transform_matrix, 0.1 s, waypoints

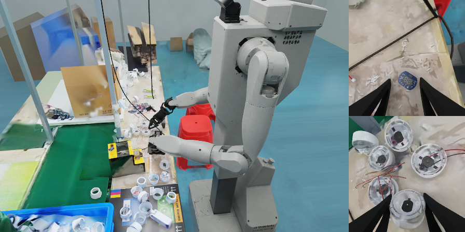R 444 -303 36, 64 1 -77, -36 -88 -32, 51. L 413 -77 14, -11 -56 -82, -98 20 0, 46. Base. Camera 460 1026 1024, -11 -82 -56, -99 13 0
right matrix: 0.681 -0.363 0.636 0.444 -0.480 -0.877 0.014 -0.303 0.552 -0.315 -0.772 0.036; gripper: 0.051
left matrix: -0.169 -0.979 -0.112 0.413 -0.804 0.202 -0.559 -0.077 0.570 -0.004 -0.822 0.014; gripper: 0.046
base: 0.000 0.000 0.000

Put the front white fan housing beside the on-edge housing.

right matrix: 0.678 -0.366 0.638 0.431 -0.484 -0.875 0.012 -0.300 0.554 -0.317 -0.770 0.053; gripper: 0.044
left matrix: -0.163 -0.980 -0.112 0.414 -0.803 0.197 -0.563 -0.079 0.574 -0.002 -0.819 0.013; gripper: 0.034
base: 0.000 0.000 0.001
